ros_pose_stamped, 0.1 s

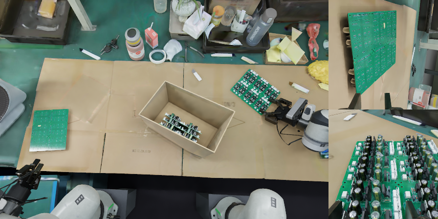R 526 -507 12, 57 65 -50, 75 -66 0, 78. L 178 562 109, 87 -12 -48, 48 5 87, 32. Camera 164 7 1073, 28 1 -96, 4 -100 0
right_pose: {position: {x: 0.5256, y: -0.5070, z: 0.0125}, orientation: {x: -0.787, y: -0.358, z: -0.457, w: 0.208}}
right_gripper: {position: 0.0778}
left_pose: {position: {x: 0.1775, y: 0.5624, z: 0.1090}, orientation: {x: 0.615, y: 0.600, z: 0.316, w: 0.403}}
left_gripper: {position: 0.0324}

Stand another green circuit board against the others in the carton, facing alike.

right_pose: {position: {x: 0.5256, y: -0.5070, z: 0.0125}, orientation: {x: -0.787, y: -0.358, z: -0.458, w: 0.208}}
right_gripper: {position: 0.0783}
left_pose: {position: {x: 0.1971, y: 0.5848, z: 0.0626}, orientation: {x: 0.619, y: 0.605, z: 0.302, w: 0.399}}
left_gripper: {position: 0.0320}
